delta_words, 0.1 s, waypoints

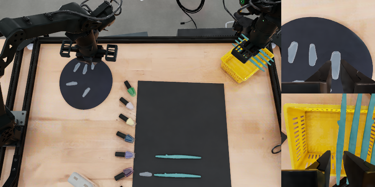R 347 791 454, 2 100 -3, 74 1 67, 14. L -178 835 446, -1 100 -2, 99 1 -11, 8. Camera 887, -1 93 37, 100 2 0

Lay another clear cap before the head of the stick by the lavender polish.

R right 7 away 2 cw 3 tipright 1 close 1 L right 1 tipaway 0 close 8
